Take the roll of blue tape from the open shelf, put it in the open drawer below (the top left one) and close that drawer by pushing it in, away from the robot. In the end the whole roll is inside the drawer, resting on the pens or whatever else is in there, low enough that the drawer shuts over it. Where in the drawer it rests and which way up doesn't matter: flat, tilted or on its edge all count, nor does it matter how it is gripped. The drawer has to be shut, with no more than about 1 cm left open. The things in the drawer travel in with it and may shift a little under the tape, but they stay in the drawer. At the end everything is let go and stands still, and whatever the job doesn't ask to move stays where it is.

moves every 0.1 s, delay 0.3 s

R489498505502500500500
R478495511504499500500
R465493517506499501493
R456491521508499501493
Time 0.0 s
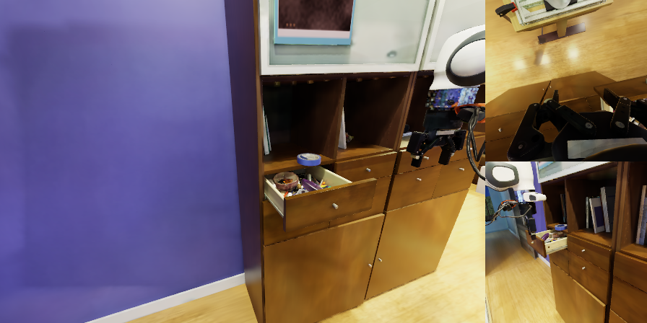C520 R641563376499600500401499490088e667496260

R452489524508500502495
R463491519506500502500
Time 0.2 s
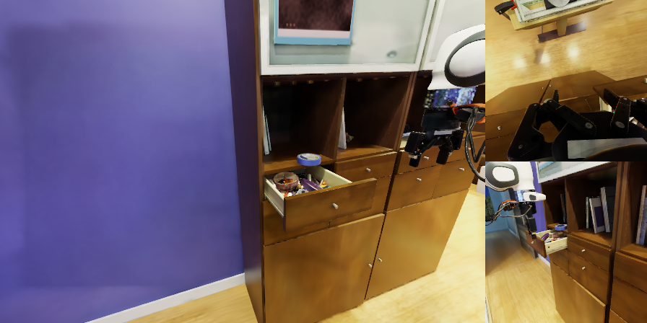C520 R637563378499600502401499488087e667496260

R464490520506500502496
R462489522506501502500
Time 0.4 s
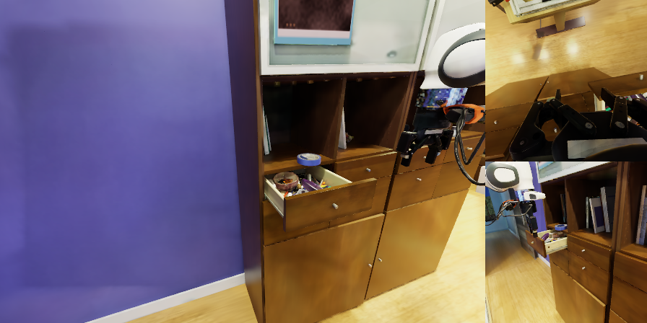C520 R631561381499600507401500487080e666495262

R456488524507501502500
R462490520506501502500
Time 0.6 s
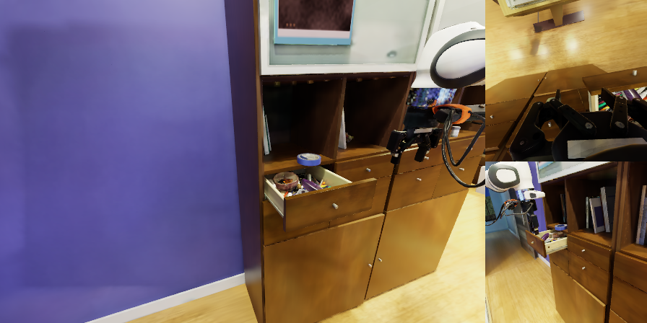C520 R626561383498600510401499486081e665495263

R461491521506500502495
R459491523506500502495
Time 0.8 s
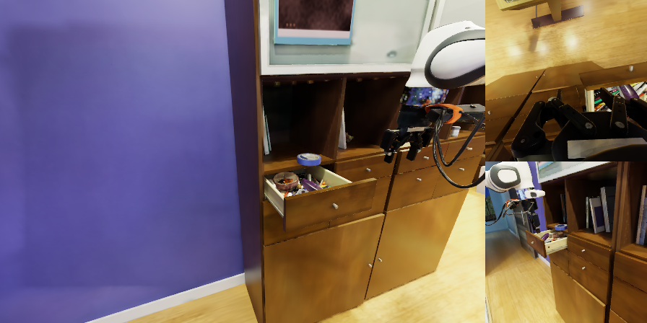C520 R621559386498599513401500486077e665494265

R455490526507500502500
R463492522506500501500
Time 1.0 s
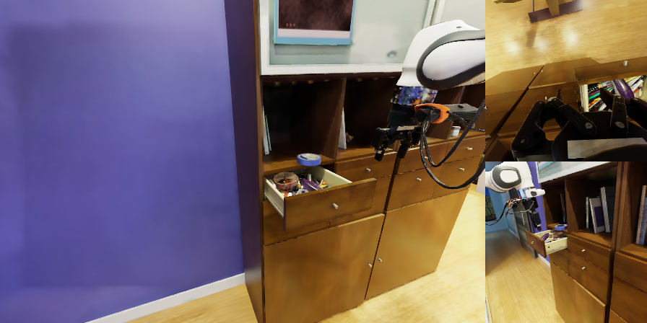C520 R616558388497599516401499485076e664494267

R463493524506500501495
R463493526507500501495
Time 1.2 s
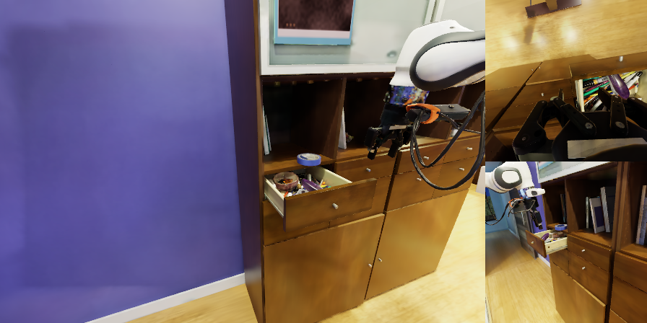C520 R610557391496598520401499484071e662493269

R459492530508500501500
R467493525506501500500
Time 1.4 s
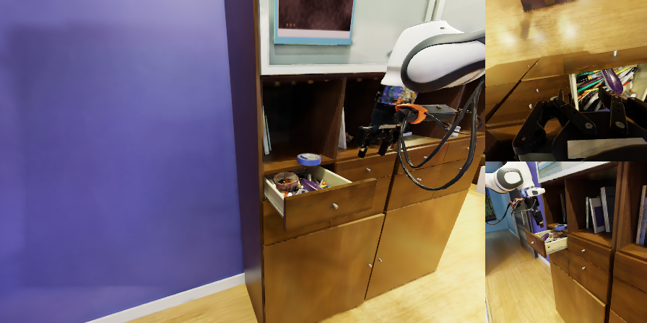C520 R604557393495597522401498484071e661493271

R465495526506501500495
R464495529507500500495
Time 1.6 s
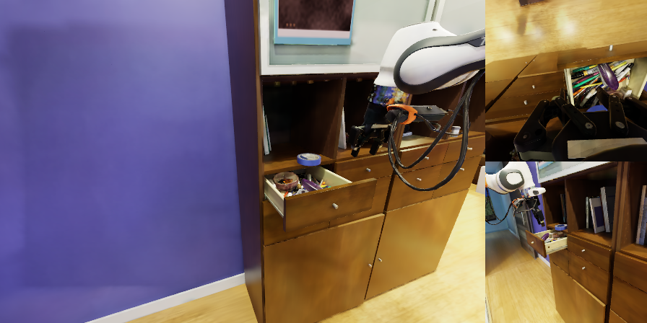C520 R599556396493596526402498483066e660493274

R459495532508500500500
R466496527506500500500
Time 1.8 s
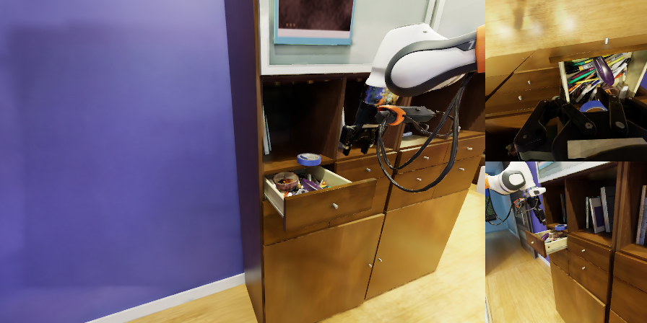C520 R594556399493596528402498483066e659492277

R465498529506500500494
R464498532506500500494
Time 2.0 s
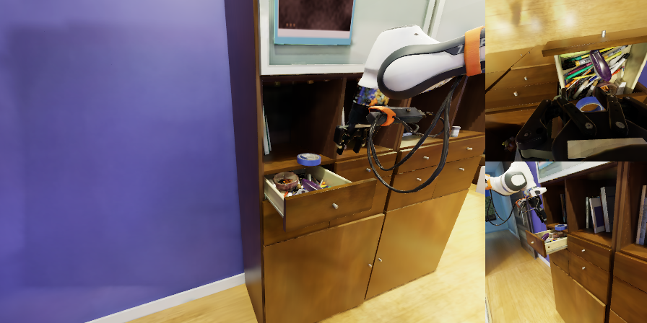C520 R589555403493595531402499482061e657492280

R460498535507500501500
R466499529506500501500
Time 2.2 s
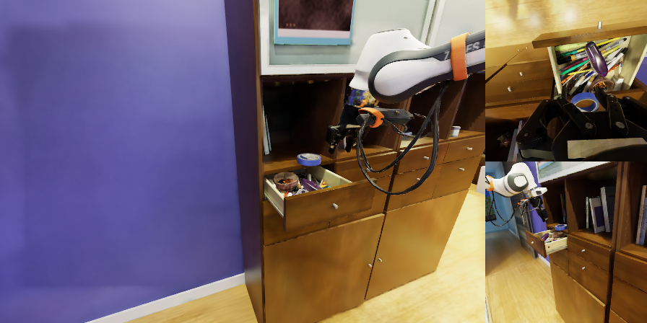C520 R585555406492594534402499481060e655492284

R467500529506500501495
R470500528505501501495
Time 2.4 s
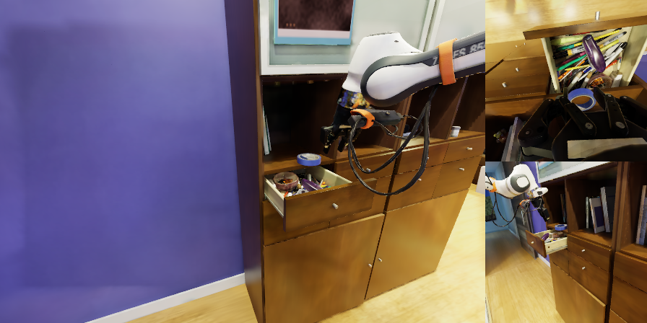C520 R580556410492593537402499481055e654492288

R472499527505501501500
R474499524505501501500
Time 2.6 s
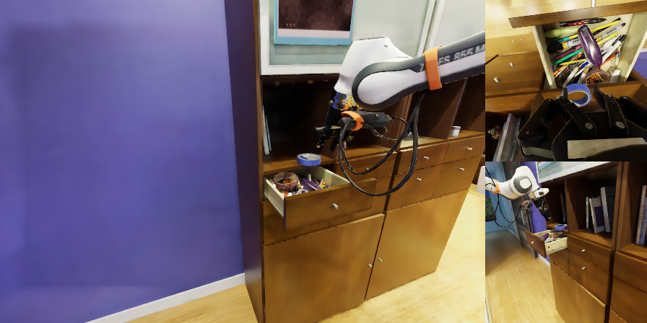C520 R575556413492592539402499480055e652493292

R477499522504500501500
R482498517503500500500
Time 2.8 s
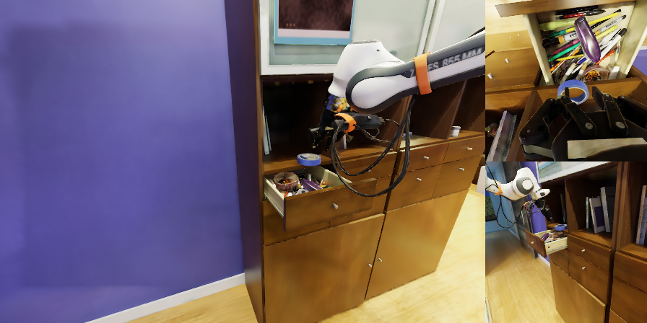C520 R572557416491591541402500480050e651493295

R485497514503501500500
R486497513503501501500
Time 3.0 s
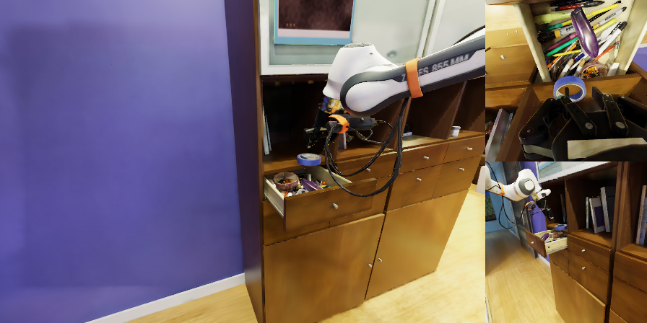C520 R569557419491590542402500480050e650494298

R487497512503501501500
R487497512503501501500
